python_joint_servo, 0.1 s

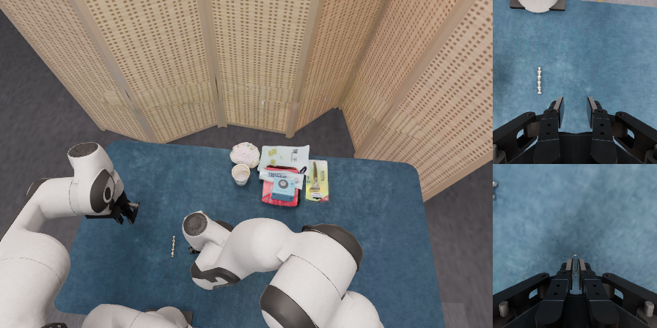R joints 28 17 23 -142 -15 158 -10, 278 131 44, -1 1 -100, 49 -87 -1, 7. L joints -12 -23 31 -146 15 109 140, 320 387 230, -27 -3 -96, -7 100 -1, 29. Camera 71 -30 1185, 44 3 -90, 6 -100 0
right.servo_j([0.491, 0.299, 0.398, -2.483, -0.267, 2.750, -0.168])
right.gripper.move(0.007)
left.servo_j([-0.206, -0.401, 0.542, -2.545, 0.268, 1.910, 2.443])
left.gripper.move(0.029)

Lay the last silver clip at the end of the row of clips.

right.servo_j([0.392, 0.165, 0.450, -2.624, -0.135, 2.724, -0.280])
right.gripper.move(0.000)
left.servo_j([-0.220, -0.376, 0.533, -2.591, 0.253, 1.984, 2.401])
